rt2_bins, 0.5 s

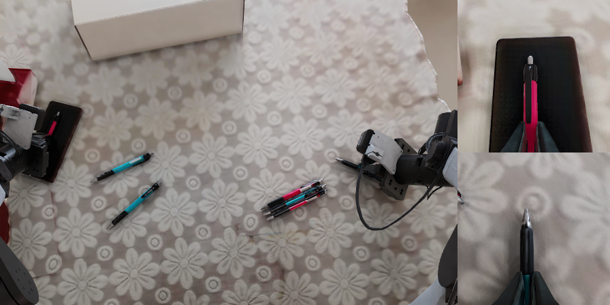R 338 -290 21, 33 53 -78, 85 -53 0, 8. L 488 345 28, 63 -31 -72, -43 -90 2, 9. Camera 99 18 951, 32 -4 -95, -14 -99 0

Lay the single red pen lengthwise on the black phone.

0 128 128 129 128 128 128 255 129 128 127 128 128 128 255
